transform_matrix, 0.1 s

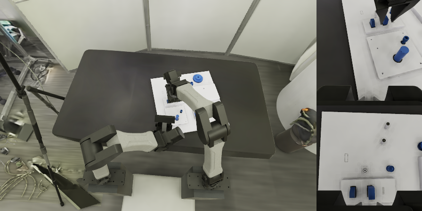R 408 -84 46, 44 2 -90, 20 -98 7, 27. L 229 -31 19, 74 -4 -67, -4 -100 1, 15. Camera -95 -15 934, 47 2 -88, 5 -100 0
right matrix: 0.875 0.196 0.443 0.408 0.208 -0.978 0.021 -0.084 0.437 0.074 -0.896 0.046; gripper: 0.027
left matrix: 0.673 -0.042 0.738 0.229 -0.022 -0.999 -0.037 -0.031 0.739 0.009 -0.673 0.019; gripper: 0.015

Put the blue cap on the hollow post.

right matrix: 0.819 0.213 0.532 0.433 0.188 -0.977 0.102 -0.079 0.541 0.017 -0.841 0.087; gripper: 0.026
left matrix: 0.702 -0.042 0.711 0.224 -0.032 -0.999 -0.027 -0.026 0.711 -0.004 -0.703 0.006
